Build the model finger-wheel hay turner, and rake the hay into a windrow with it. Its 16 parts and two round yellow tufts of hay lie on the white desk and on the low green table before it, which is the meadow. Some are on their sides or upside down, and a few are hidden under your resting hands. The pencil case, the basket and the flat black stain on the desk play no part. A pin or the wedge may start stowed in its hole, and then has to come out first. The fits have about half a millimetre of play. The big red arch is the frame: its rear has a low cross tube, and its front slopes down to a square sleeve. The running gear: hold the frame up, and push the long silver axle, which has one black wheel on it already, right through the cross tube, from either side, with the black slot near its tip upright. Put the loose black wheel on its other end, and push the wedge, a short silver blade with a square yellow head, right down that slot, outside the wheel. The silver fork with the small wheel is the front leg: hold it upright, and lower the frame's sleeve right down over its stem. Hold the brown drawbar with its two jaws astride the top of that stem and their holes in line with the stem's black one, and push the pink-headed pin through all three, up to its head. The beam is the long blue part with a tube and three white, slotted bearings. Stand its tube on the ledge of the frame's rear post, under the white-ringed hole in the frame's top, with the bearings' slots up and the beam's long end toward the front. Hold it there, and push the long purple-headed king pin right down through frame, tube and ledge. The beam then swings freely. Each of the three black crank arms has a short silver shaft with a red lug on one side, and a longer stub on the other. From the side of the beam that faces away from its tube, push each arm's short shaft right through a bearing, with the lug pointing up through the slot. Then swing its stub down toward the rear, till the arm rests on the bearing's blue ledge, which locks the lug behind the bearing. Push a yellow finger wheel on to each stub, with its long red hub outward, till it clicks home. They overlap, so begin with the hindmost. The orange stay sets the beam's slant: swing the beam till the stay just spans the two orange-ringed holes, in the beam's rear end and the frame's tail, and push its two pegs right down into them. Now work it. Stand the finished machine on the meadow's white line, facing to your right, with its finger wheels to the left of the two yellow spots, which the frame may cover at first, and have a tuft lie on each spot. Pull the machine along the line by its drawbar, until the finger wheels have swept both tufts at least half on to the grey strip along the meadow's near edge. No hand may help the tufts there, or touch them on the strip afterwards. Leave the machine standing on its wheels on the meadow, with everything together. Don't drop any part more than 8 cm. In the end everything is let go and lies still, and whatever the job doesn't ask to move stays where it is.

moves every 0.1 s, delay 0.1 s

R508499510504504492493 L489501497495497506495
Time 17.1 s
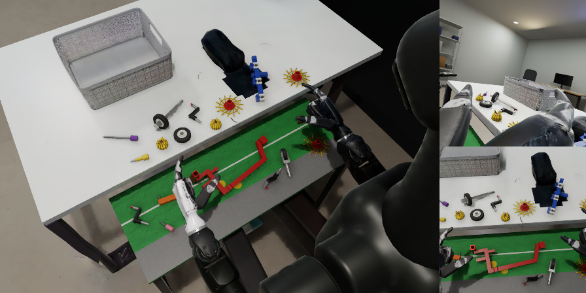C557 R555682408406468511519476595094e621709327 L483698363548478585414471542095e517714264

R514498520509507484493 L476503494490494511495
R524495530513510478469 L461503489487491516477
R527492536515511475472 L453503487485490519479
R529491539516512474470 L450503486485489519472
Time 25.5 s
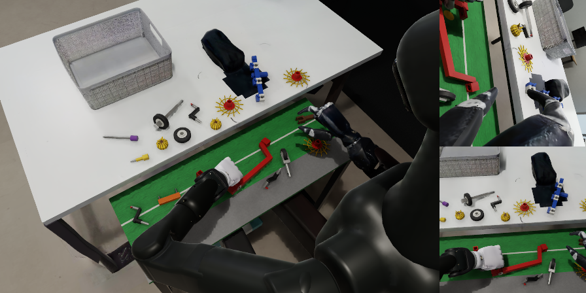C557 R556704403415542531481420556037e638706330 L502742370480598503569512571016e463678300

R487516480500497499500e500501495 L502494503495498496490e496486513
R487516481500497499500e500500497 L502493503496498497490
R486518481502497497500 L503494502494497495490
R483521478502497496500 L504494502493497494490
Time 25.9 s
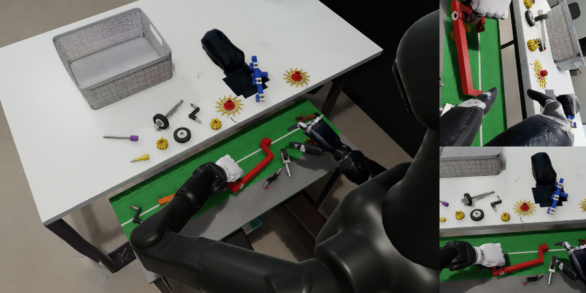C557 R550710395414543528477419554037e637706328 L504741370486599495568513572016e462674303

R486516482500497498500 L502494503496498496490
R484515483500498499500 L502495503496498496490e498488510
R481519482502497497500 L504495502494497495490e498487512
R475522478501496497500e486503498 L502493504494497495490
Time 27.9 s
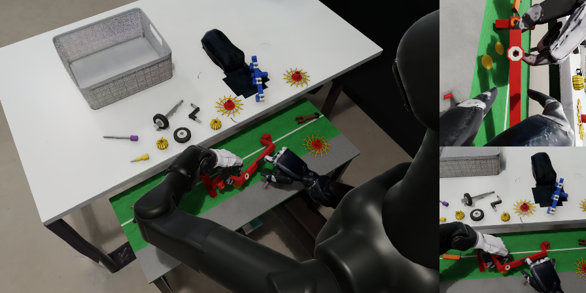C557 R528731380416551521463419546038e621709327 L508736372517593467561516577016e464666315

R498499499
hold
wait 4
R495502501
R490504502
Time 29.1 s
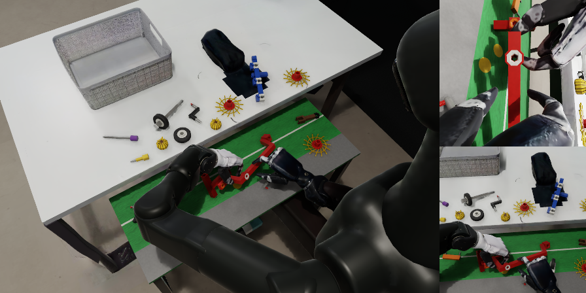C557 R524732380416550521463419546038e617709329 L508736372517593467561517577016e464666315

R494501502
R494502502
R494503502
R493503502
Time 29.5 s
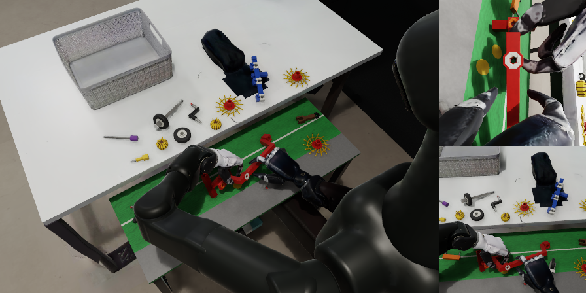C557 R523733381416550521463419546038e615708330 L508736372517593467561517577016e464666315

R495502502
R497500501500500500461
R499500500500500500461
R500500500500501500489
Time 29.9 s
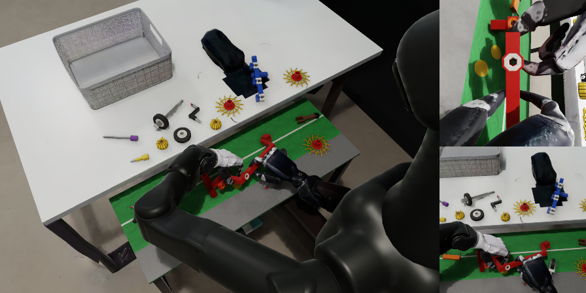C557 R521734381416550521463419546015e613708331 L508736372517593466561517577016e464666315

R500500500500501500489
R500501500500500500489
R500500501
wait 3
L500500501501500500519
L500500501501500500519
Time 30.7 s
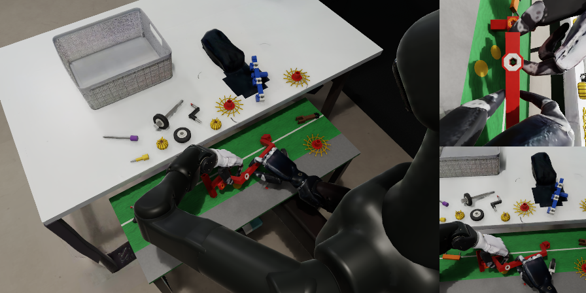C557 R521734381416550522463419546016e613708330 L508736372516593466561517577016e464666315

L500500501500500500513
L500499501500500499505
hold
hold
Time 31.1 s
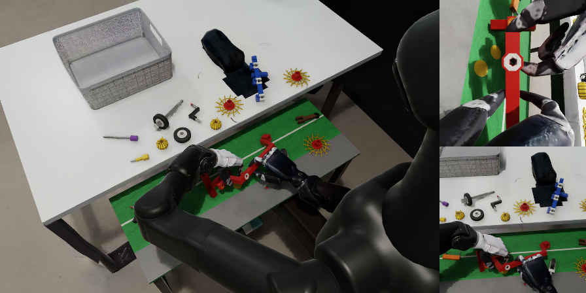C557 R521734381416550522463419546016e613708331 L508736371516593466562517577025e464665315

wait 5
L498488504
L496476509
L485461518502493501500
L474451524503486502500
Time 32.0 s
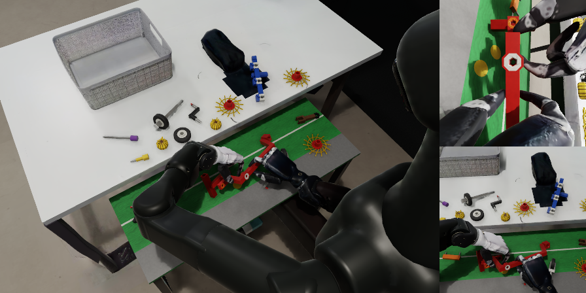C557 R521734381416550522463419546016e613708331 L508729374519592466560516578025e462662315

R498494501498500498490 L461454524503477503500
R497489502496501495490 L455461523504472503500
R496486502494501494490 L454469519504470502500
R496485502493500494490 L456474517503470502500
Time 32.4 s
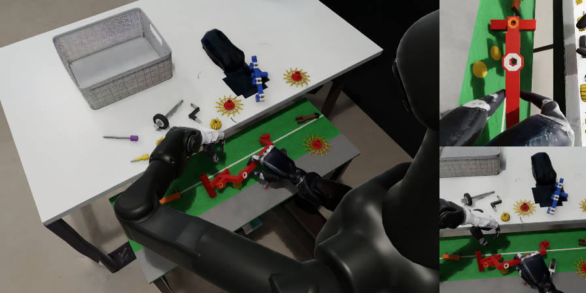C557 R519733381420557519458424550016e613708330 L494714383526594478531514594025e457654312

R495485504493500493490 L457477517503470502500
R494483506494501494490 L458478517504470501500
R493482506494501494490 L457481518504472499500
R495486504497500497490 L473489511502484499500
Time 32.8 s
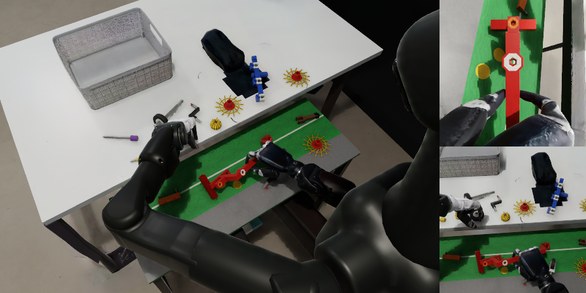C557 R518730382428569512449437558016e613708331 L477706390531595494489510599025e454653308

R496489503 L491496503501493502500e511539495
R496491503498501498490 L484493507501485502500e545592504
R495490504494501494490 L475497511503471496500e559590516
R491484505493500494490 L461501511503461494500
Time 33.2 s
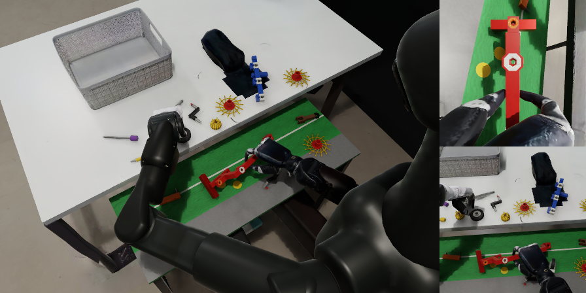C557 R518729383433574508445444562016e612708332 L468699395524597503474503596025e460664309

R489482506494500495490 L456504512503458493500
R489482506494500495490e477496505 L463507515504461492500
R489483506494500494490e475496504 L478512520505468492500
R485483502494500495490 L481513524505471495500
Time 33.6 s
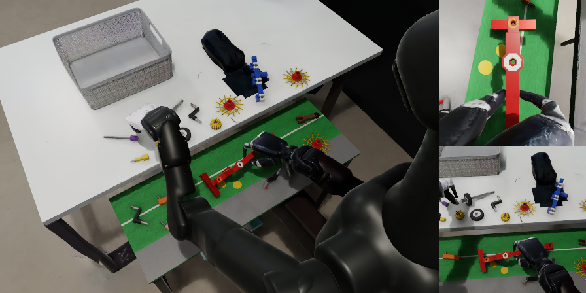C557 R517726386443582501440458569016e606707336 L449700399518596520428499570025e482680321

R484483501493499495490 L493516523504481496500
R487482504494500494490 L507520521502492496500
R488483507495500494490e474490511 L507514511500497498500
R487483506494500495490e472489509 L504505503
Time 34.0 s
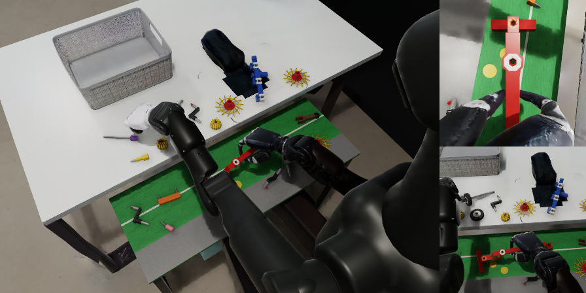C557 R514724387453588491436474572016e598704340 L446707407515595527414499552025e497677333

R485485502493500494490 L499498501e509496507
R485486501493499494490 L498497500e511495508
R486487505494499494490 L502497503
R488488507494500493490 L503498502
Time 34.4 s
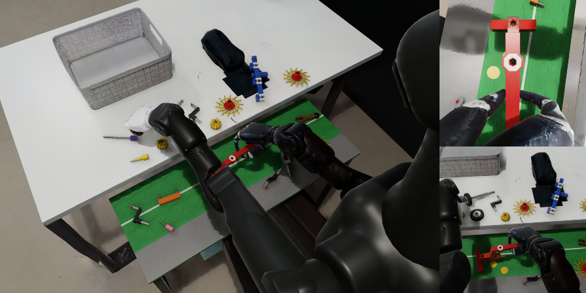C557 R511721388465591480434491575016e589699345 L446708407516595528414500550025e500676336

R489492506495500494490e478486509
R490495505497500496490e481489505 Le510495507
R491497499 Le509495506
R493496497 L503499503
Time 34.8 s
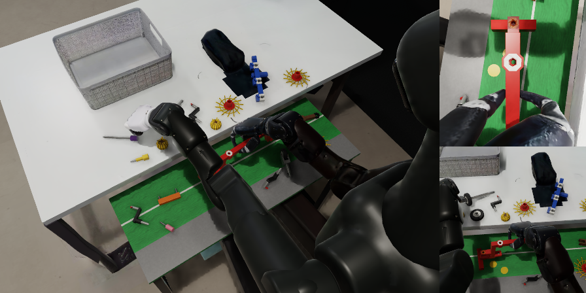C557 R510721390471592475435501576016e583696349 L445708406515595527413500550025e501676336

R496496499
R498498499 L498501499
R498498499 L499501499
R498498500
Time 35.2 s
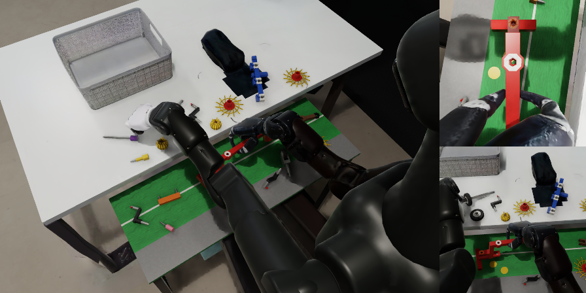C557 R509720390471592474435501576016e582695349 L445707407516595528413500550025e502675337

R499498500
hold
hold
hold
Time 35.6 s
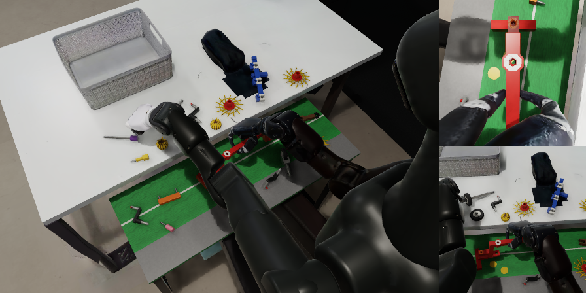C557 R509720390471592474435501576016e582695349 L445707407516595528413500550025e502675337

hold
L501505502
L503509503
L504511503
L504510502500499499500
L503509501e508497505
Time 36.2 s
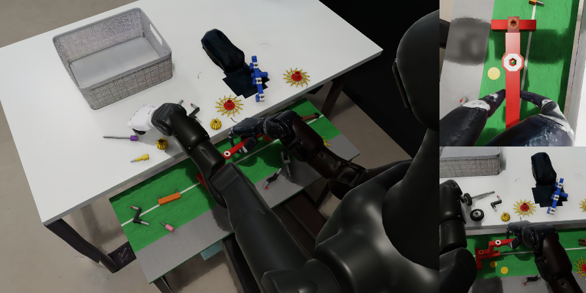C557 R509720390471592474435501576016e582695349 L446710408515595528414499550025e503675337

L503508501e508496505
L505507504
L503507504
L501505501
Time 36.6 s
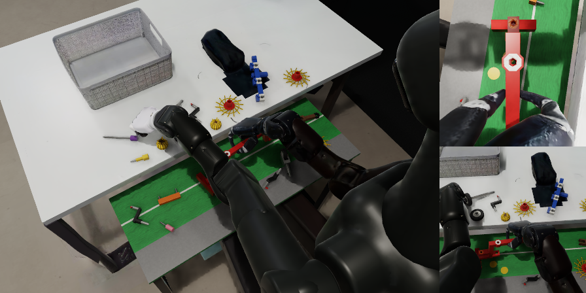C557 R509720390471592474435501576016e582695349 L447713409515595528413499550025e504674339

L500502500500500499472
L500501500501500499472e503498502
L500501500501500500483e504498502
L501501500500499499483
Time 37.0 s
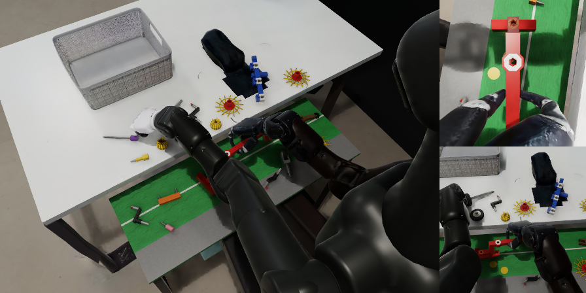C557 R509720390471592474435501576016e582695349 L447714409515595528413499550020e505673339

L501501500500500499483
hold
hold
hold
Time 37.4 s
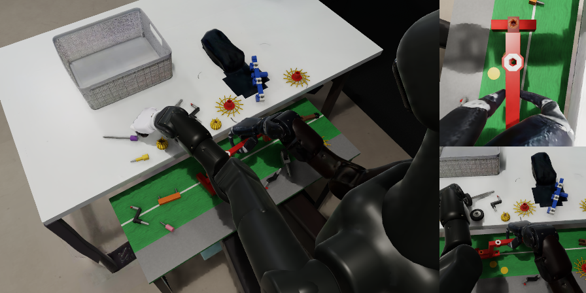C557 R509720390471592474435501576016e582695349 L447714410516595529413499550020e505673339

hold
L500493499
L500485499
L499479501
L499477503
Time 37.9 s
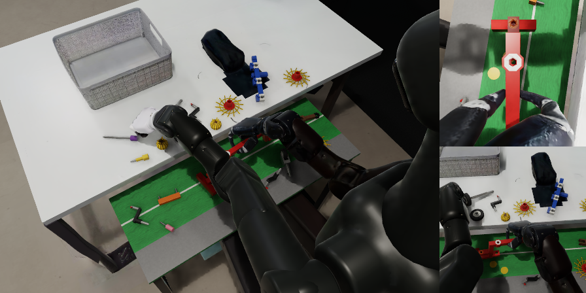C557 R509720390471592474435501576016e582695349 L447712408517595528413501549020e506673340

L500484503
L500491503e504495504
L501497502e504496503
L501497503
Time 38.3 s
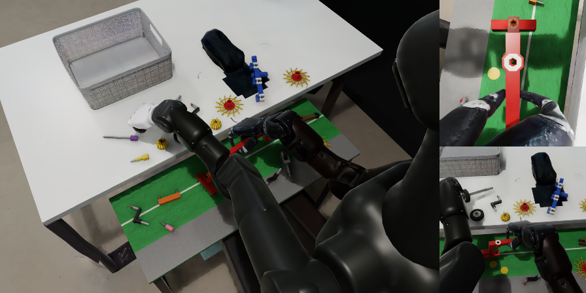C557 R509720390471592474435501576016e582695349 L447707409516595527413500549020e506671341

L500497502
L500497501
L500498501
hold
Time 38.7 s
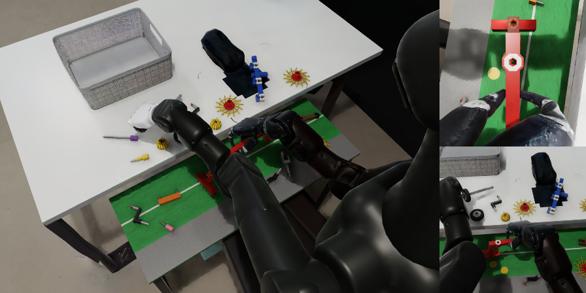C557 R509720390471592474435501576016e582695349 L447707409516595528413500549020e508672340

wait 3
L499502488510498504490
L497505476519496507490
L506515463524496508490
L515521457526498508490
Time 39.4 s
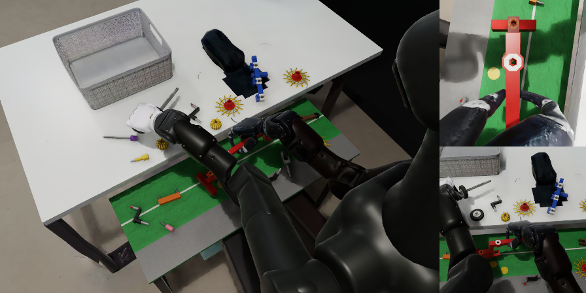C557 R509720390471592474435501576016e582695349 L446703406507587548413482546020e514679336

L522521455526501508490
L524521455526502507490e532550442
L524520455526503506490e523546437
L526521454524506506490
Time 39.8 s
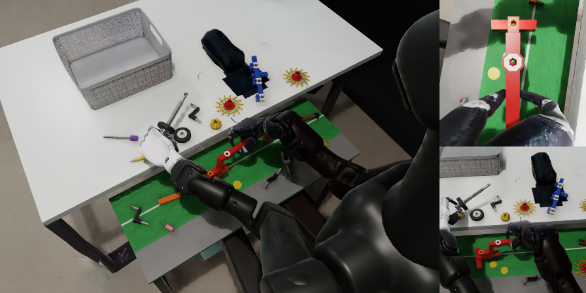C557 R509720390471592474435501576016e582695349 L455704393501559581418454534020e529698319

L529521454524507502490
L531521455525509499490
L535517460524512495490e473531407
L540518463520515494490
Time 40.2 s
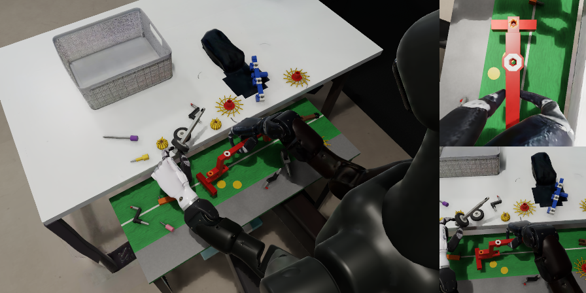C557 R509720390471592474435501576016e582695349 L468704377512512599422440516020e527710291

L544525462513517489490
L547528462509520485490e411488424
L540532463500517480490e437485439
L535539462493515474490
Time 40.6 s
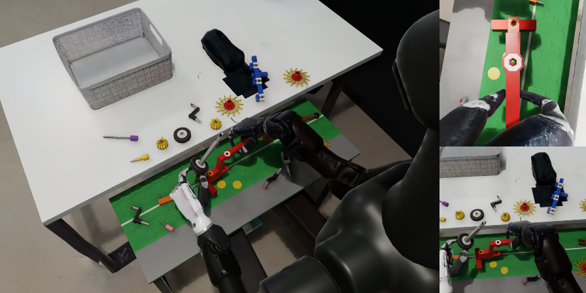C557 R509720390471592474435501576016e582695349 L481709365528489595415452519020e511713265

L525530464493512473490
L514510470500508470490
L513505460503506472490
L513509447503504473490
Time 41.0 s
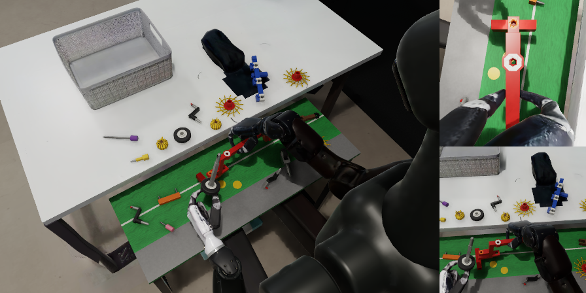C557 R509720390471592474435501576016e582695349 L490717353538479590407489536020e508710249

L517516452498500469490
L525516467494501469490
L529511480492503471490e537488474
L532512485489504472490e534488478
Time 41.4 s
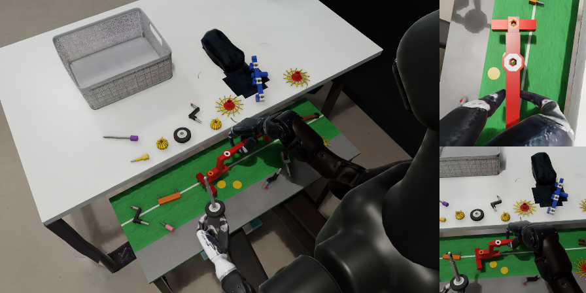C557 R509720390471592474435501576016e582695349 L498721338528468590414533538020e526707235

L528513485486503472490
L526512485484504474490
L525511487482505475490
L525511489481506476490
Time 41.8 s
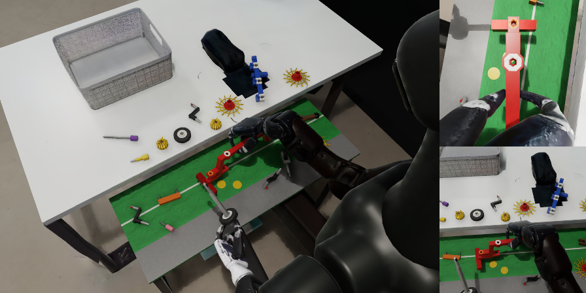C557 R509720390471592474435501576016e582695349 L507727334521477595433567531020e532703229

L522512491480506479490e463497492
L519513492480506480490e436498497
L519514494479510483490
L517514498479510485490
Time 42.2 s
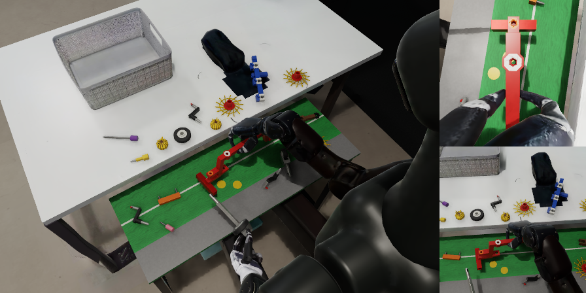C557 R509720390471592474435501576016e582695349 L516735329522501597463593508020e520702228

L512511503483509488490e453505527
L507508506486507491490e458503528
L496503509493504496490
L491499513
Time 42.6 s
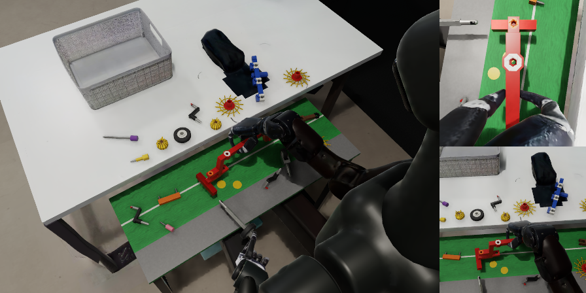C557 R509720390471592474435501576016e582695349 L521740329533519592480597487020e503704236

L494499508
L498500503e491498503
Le493497500
hold
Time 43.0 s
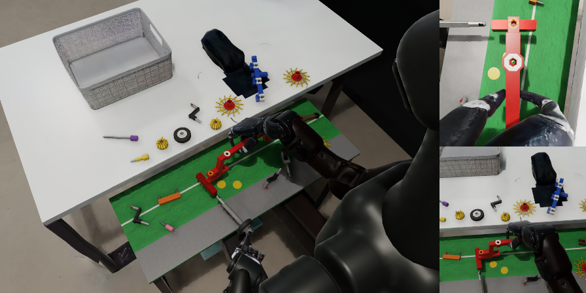C557 R509720390471592474435501576016e582695349 L519740332534520592479597487020e498704240

hold
hold
hold
hold
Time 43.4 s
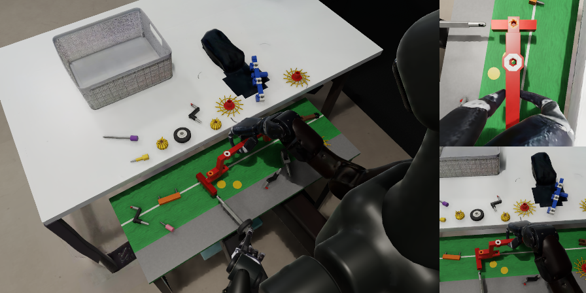C557 R509720390471592474435501576016e582695349 L519740332534519592480597487020e497704240

hold
L500499502502500497490
L500499505504500494490
L498500503502499497490
L497501501e480493505
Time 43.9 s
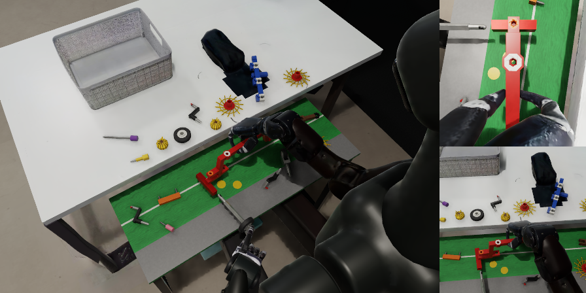C557 R509720390471592474435501576016e582695349 L519739333535514593485598491020e495703240

L497500502e474491508
L496499504
L494498507
L495499507e481494511
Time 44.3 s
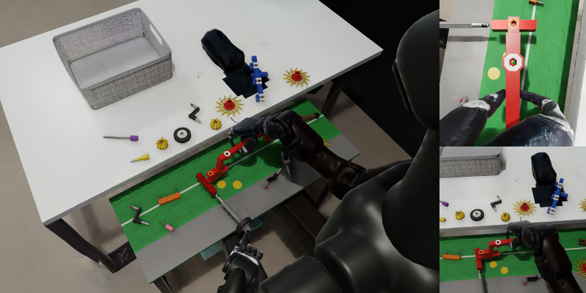C557 R509720390471592474435501576016e582695349 L518739334535515593485598490020e489701242

L497500505e479492511
L495499504
L495499505
L497499504
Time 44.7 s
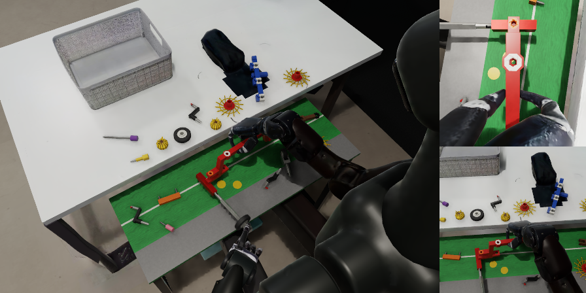C557 R509720390471592474435501576016e582695349 L517739335535515593485598490020e484699245

L498499503e491496505
L499499502e492496504
L498499501
hold
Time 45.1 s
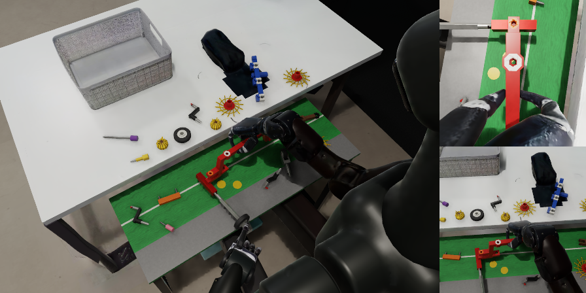C557 R509720390471592474435500576016e582695349 L517740336535515592485598490020e482698246

L499499502
hold
L499499503499501502490
L497499504497501504490
L496499507498500503490
L497499509e488496514
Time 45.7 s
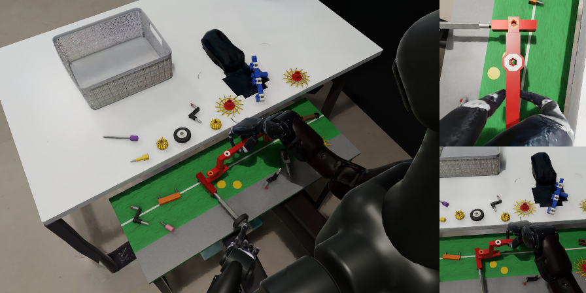C557 R509720390471592474435500576016e582695349 L516740336535518592481597488020e481698248

L495500508e484493513
L493499506
L495499503
L496499504
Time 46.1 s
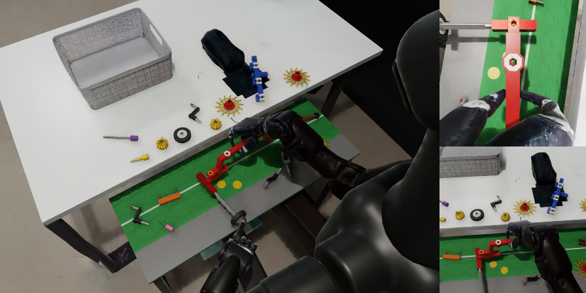C557 R509720390471592474435500576016e582695349 L514740339535519592482597487020e477697252

L497498506e489494511
L497498506e487493511
L495498506
L494500506
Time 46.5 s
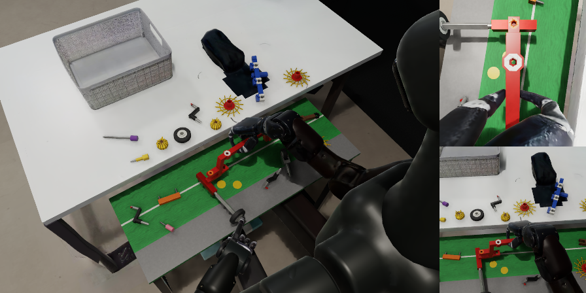C557 R509720390471592475435500576016e582695349 L513740340535519592482597487020e474695255

L494500506
R499501498 L496499505e493495507
R499501498 L496498503e493496506
R499501498 L496498503
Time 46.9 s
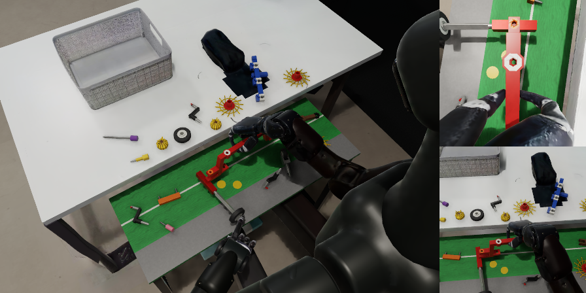C557 R509720391471592475435500576016e582695349 L513740341536519591482598487020e473694257

R499500498 L496498503
L497499503
L497499503
L498499502
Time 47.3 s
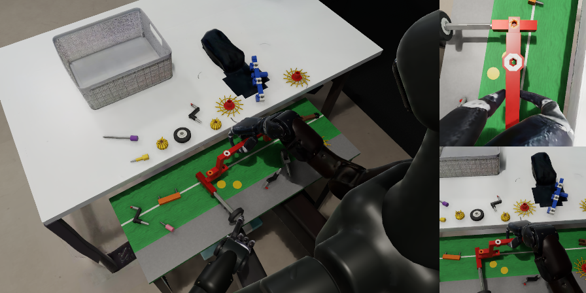C557 R508720390471592474435500576016e582695349 L513740341535519592482597487020e472694257

L499498502
L499498502
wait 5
L499500500498501503490
L498501500496502506490
L498501501495502507490
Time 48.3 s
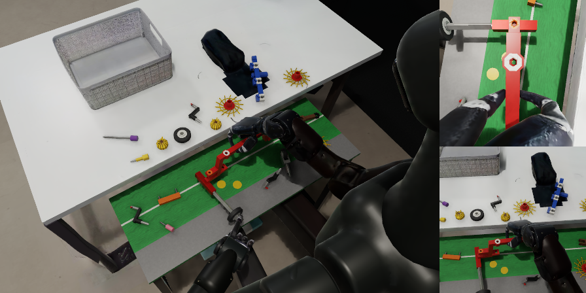C557 R508719390470592475435500576016e582695349 L511740341535522591479597485020e471693258

R502501501 L500501500495502506490e491495519
L500501500501502498490e489490506
L501500500507502491490
L499501498510501488490
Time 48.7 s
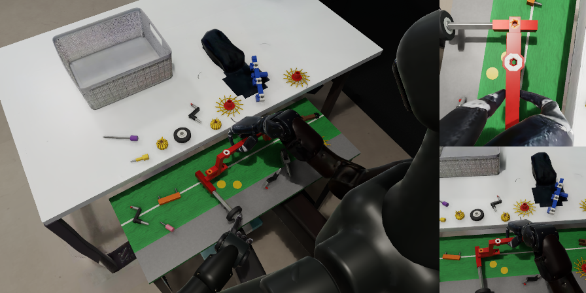C557 R508719391470592475435499576016e582695349 L511740342536523590477596485020e469692262

R500501499 L499503496510501487490
R500502499 L499503496501500497490
L500503496491499508490
L501501499493499507490
